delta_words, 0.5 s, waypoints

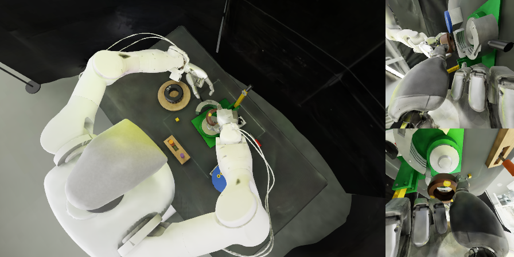R 99 967 282, -10 98 19, -38 14 -92, 83, tips -62 -49 201, -61 -148 199, -27 -77 97, -7 -79 92, 11 -87 82. L 31 973 408, 19 42 -89, 78 49 40, 61, tips -55 59 198, -56 133 198, -27 78 99, -5 79 94, 13 85 84. Camera 1119, -2 97 24, 100 2 0

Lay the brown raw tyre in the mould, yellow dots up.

R left 9 down 34 near 7 tipnear 11 ccw 7 tipright 15 close 43t500500500i500499500 L left 14 down 39 away 15 tipaway 29 cw 15 tipleft 6 close 25t505510499i505487499
